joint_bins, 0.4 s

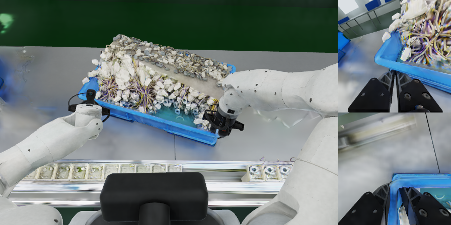R joints -150 59 113 -93 6 -32 35, 405 -223 73, -10 5 -99, 31 95 1, 14. L joints 46 -37 -22 -99 -84 27 58, 535 289 69, 71 25 -65, 7 -96 -28, 0. Camera -5 -6 850, 55 -3 -84, -1 -100 3

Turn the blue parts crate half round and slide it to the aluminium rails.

131 122 124 118 123 133 126 43 125 123 128 130 128 130 132 0
